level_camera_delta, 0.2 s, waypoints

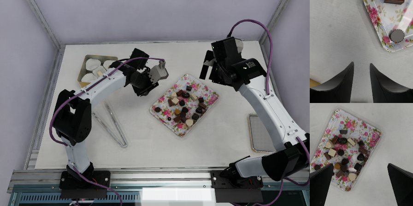R 215 690 498, 9 72 68, 96 10 -24, 87. L -62 845 535, 43 86 27, 37 10 -92, 25. Camera 948, -2 87 49, 100 2 0

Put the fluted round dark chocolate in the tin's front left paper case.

R500500500500500500500 L540500470500534503499
